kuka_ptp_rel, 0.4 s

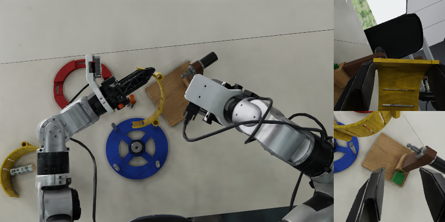R joints -72 -66 32 -25 71 76 10, 317 -84 165, 52 44 -73, 82 -50 28, 37. L joints -43 22 2 25 -85 58 -23, 374 15 161, 47 -88 12, -38 -7 92, 54. Camera 87 -5 919, 26 -2 -97, -6 -100 0

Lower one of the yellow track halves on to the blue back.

R: PTP_REL {A1 -15.80, A2 1.31, A3 17.87, A4 -3.54, A5 -18.56, A6 -7.32, A7 22.75}
R: GRIP(36.4)
L: GRIP(12.3)
